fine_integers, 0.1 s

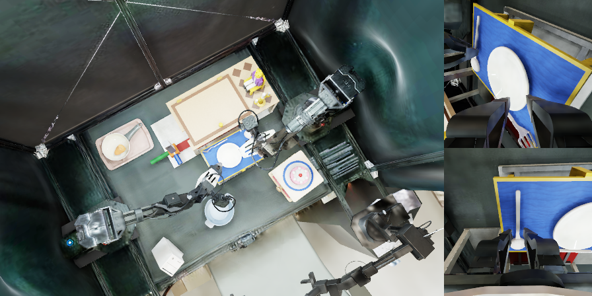R 17 -205 108, 33 0 -94, 0 100 0, 16. L -7 -38 129, 26 -70 -67, -22 63 -74, 16. Camera -109 9 1459, 12 -7 -99, -48 -88 0
1740,-20475,10794,54,28047,-37,1598,-735,-3819,12901,-4694,26980,-11999,1631

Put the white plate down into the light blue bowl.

1755,-20483,10794,61,28046,-42,1591,-763,-3819,12210,-4665,27004,-12012,1582
